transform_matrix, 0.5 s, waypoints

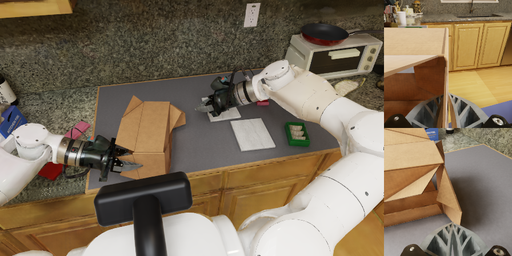R 536 -186 179, 38 76 -53, 89 -45 0, 0. L 356 37 145, -19 -92 -33, -98 20 1, 3. Camera -118 -31 735, 71 -14 -69, -19 -98 0
right matrix: 0.243 0.892 0.381 0.536 0.475 -0.452 0.755 -0.186 0.846 -0.003 -0.534 0.179; gripper: 0.000
left matrix: -0.057 -0.979 -0.195 0.356 -0.322 0.203 -0.925 0.037 0.945 0.010 -0.326 0.145; gripper: 0.003

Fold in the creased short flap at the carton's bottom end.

right matrix: 0.245 0.891 0.383 0.579 0.479 -0.455 0.751 -0.174 0.843 0.000 -0.538 0.124
left matrix: -0.050 -0.979 -0.197 0.356 -0.321 0.203 -0.925 0.036 0.946 0.017 -0.324 0.145; gripper: 0.000
